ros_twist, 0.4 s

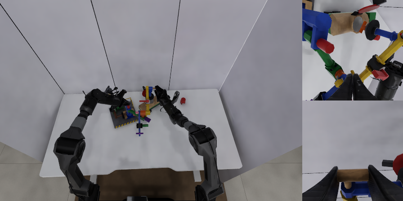R 540 -48 234, 87 50 5, 1 8 -100, 34. L 428 120 253, 30 -64 -71, 46 -56 69, 0. Camera -105 -28 1071, 56 1 -83, 2 -100 -1

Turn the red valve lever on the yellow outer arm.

right_twist: {linear: {x: 0.001, y: 0.000, z: 0.000}, angular: {x: -0.01, y: -0.01, z: 0.00}}
right_gripper: {position: 0.032}
left_twist: {linear: {x: 0.000, y: 0.000, z: 0.000}, angular: {x: 0.00, y: 0.00, z: 0.00}}
left_gripper: {position: 0.000}
